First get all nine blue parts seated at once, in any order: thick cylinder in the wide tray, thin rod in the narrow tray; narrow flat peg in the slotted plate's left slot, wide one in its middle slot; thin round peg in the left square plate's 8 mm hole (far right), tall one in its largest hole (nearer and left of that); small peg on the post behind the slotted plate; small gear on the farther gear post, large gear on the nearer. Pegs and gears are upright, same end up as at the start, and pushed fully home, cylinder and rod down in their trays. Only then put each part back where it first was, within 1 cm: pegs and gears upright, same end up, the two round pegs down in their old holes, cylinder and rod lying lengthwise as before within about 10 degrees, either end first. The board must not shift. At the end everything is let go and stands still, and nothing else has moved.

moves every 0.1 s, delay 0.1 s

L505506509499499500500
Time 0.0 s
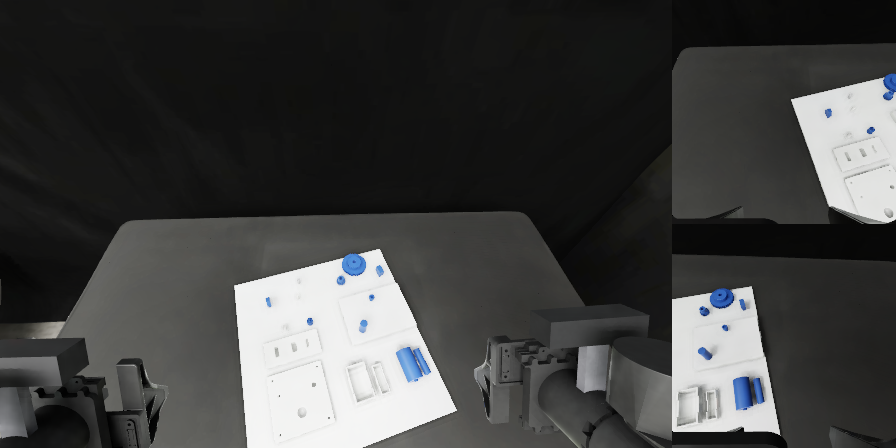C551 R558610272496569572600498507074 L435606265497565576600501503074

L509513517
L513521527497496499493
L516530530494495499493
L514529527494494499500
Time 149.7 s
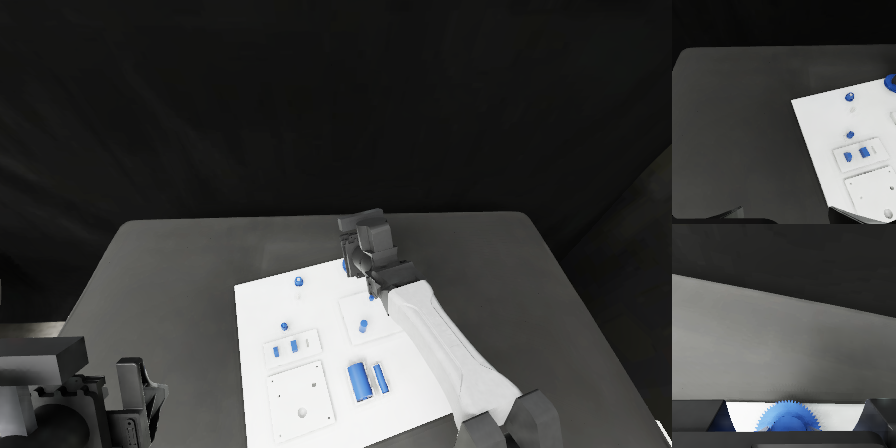C551 R511653345476562574595500531030 L435606265497565576600501503074

R467445479509494504490
R466458477507493503490
R464473473505491502490
R465482471505490502490
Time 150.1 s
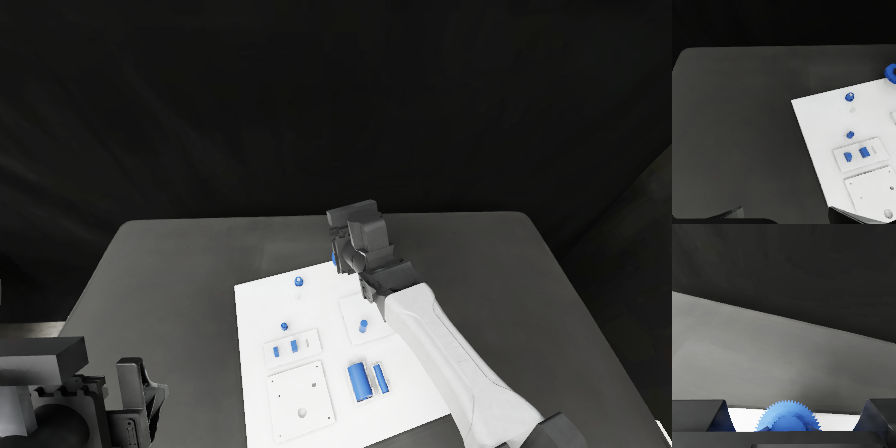C551 R501641340469555577593501537030 L435606265497565576600501503074

R465485468505489502490
R461483466505487502490
R458479465506486502490
R462477468507487503490
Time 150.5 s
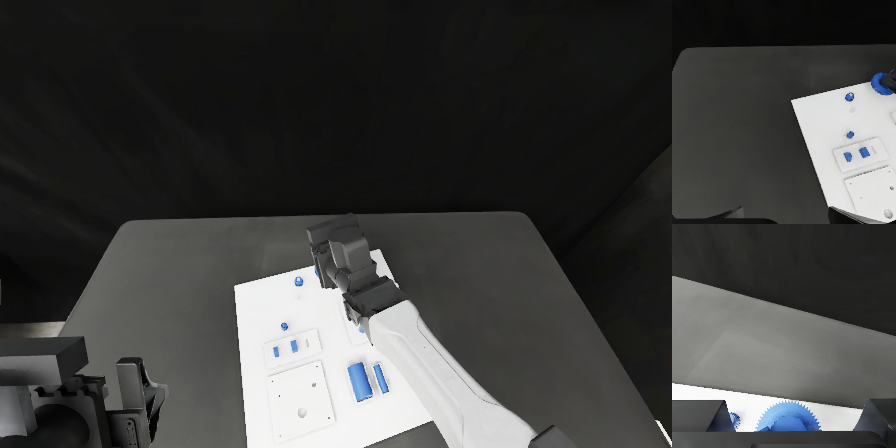C551 R491643332461553575589501545030 L435606265497565576600501503074

R467485471505490502490
R473493474503493501490
R478498477503495500490
R486495482502497500490
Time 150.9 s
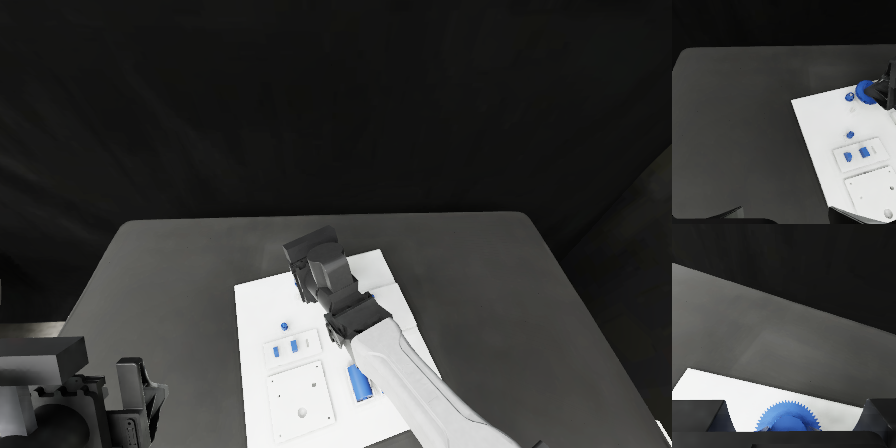C551 R481644326454550573585501552030 L435606265497565576600501503074

R491496486
R494497489
R496500490
R496502489500500499490
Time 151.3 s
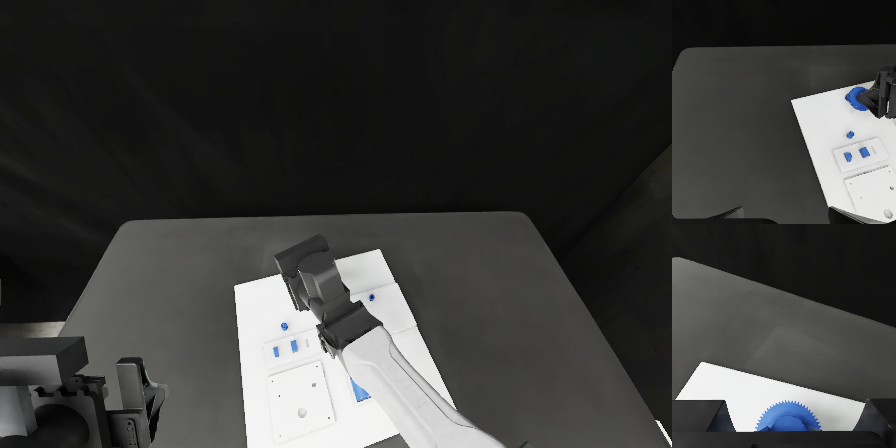C551 R479647324453550573584501554030 L435606265497565576600501503074

R496502489
R496503490
R496506490
R496508490
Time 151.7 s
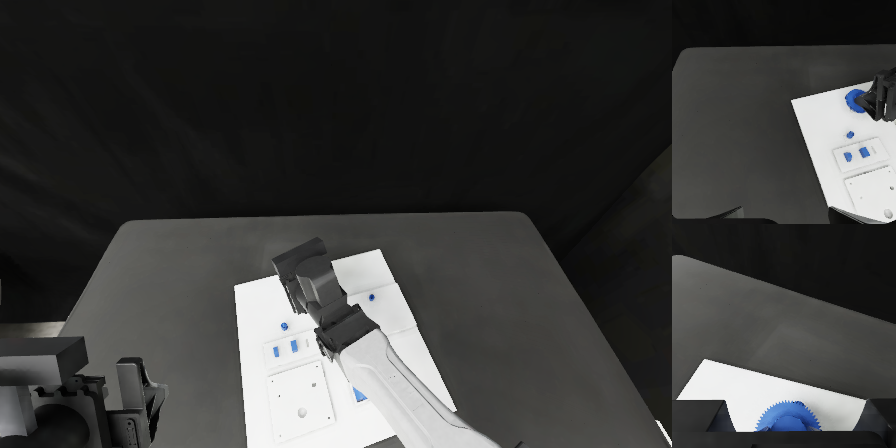C551 R478647323453549573584501554030 L435606265497565576600501503074

R497510490
R498509490
R499509491
R500508491
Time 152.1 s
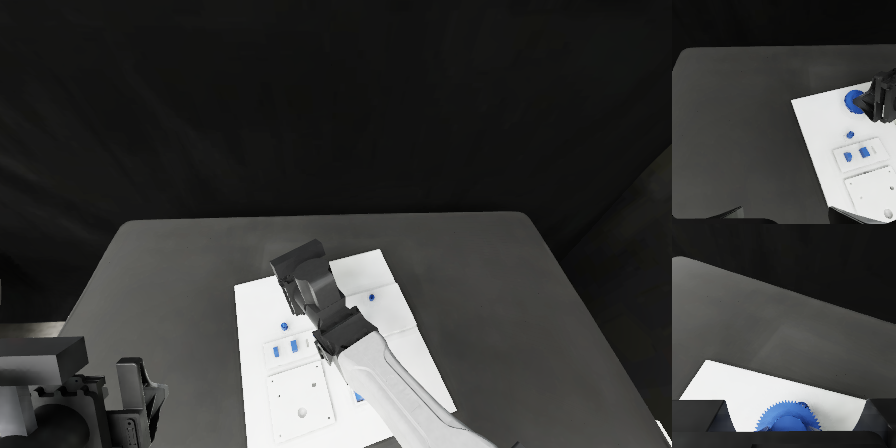C551 R477647323453549573584501554030 L435606265497565576600501503074

R500508491
R499508491
R499507491
R499504493
R499499496
R500494500
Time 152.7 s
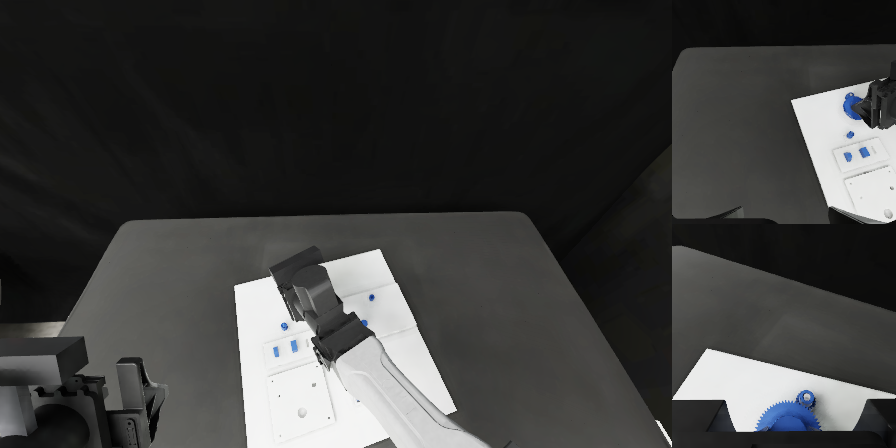C551 R477651321453551572584500554030 L435606265497565576600501503074

R501493500
R501493500
R500494500
R500493500
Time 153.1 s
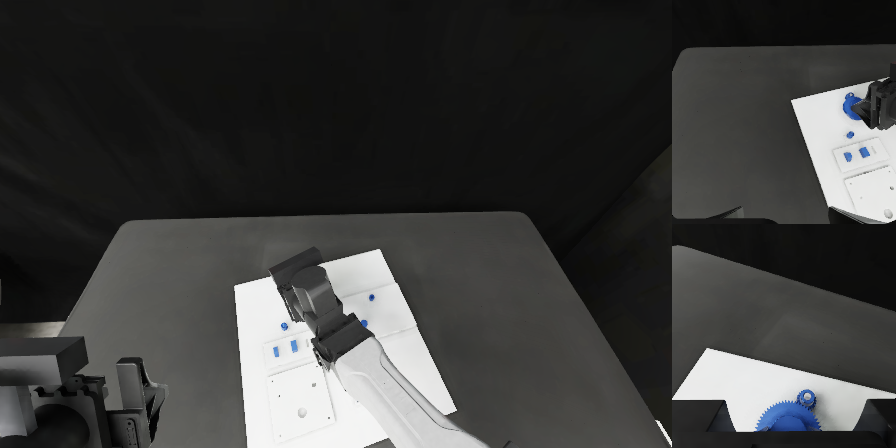C551 R477651321453551572584500554030 L435606265497565576600501503074

R500494500
R500494500
R500494501
R500495501
R500497501
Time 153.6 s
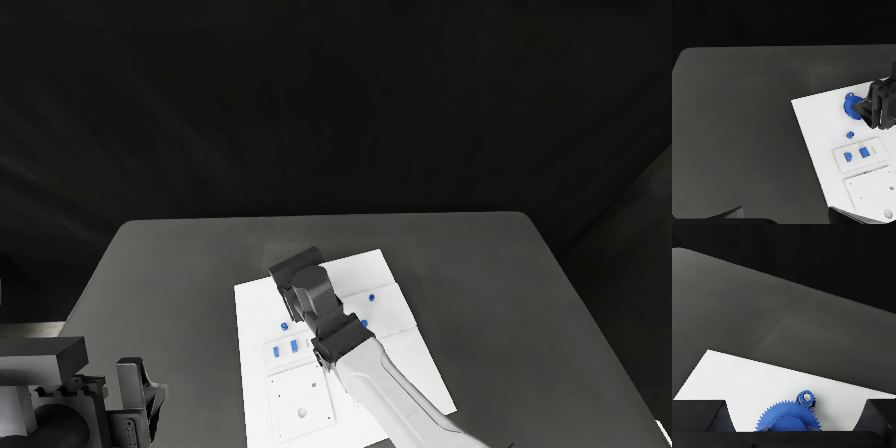C551 R477650321453550573584500554030 L435606265497565576600501503074

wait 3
R500501500
R500503500499500499490
R500505500
R500507500
R500505501
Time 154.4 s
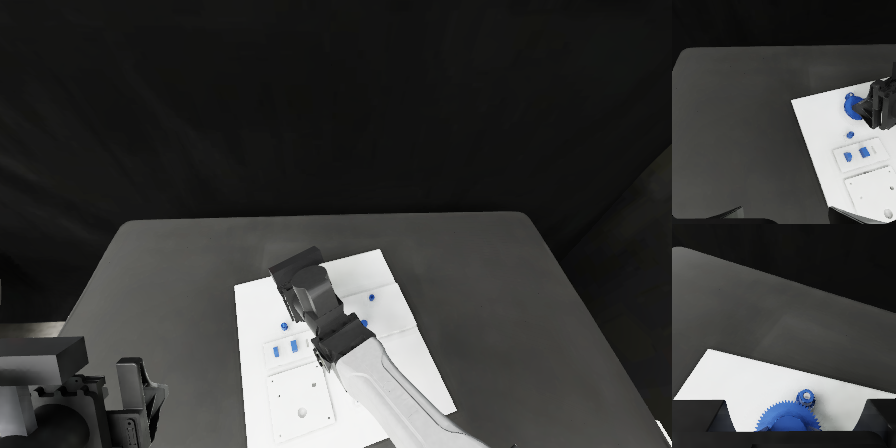C551 R477650320453551572584500554030 L435606265497565576600501503074

R500505501
R500505501
R500505501
R500505501
R499505501
R500505501
R500505501
R499505501
R500505501
R500505501
R500505500
R500505500
R500506500
R500505500
R500505500
R500505500
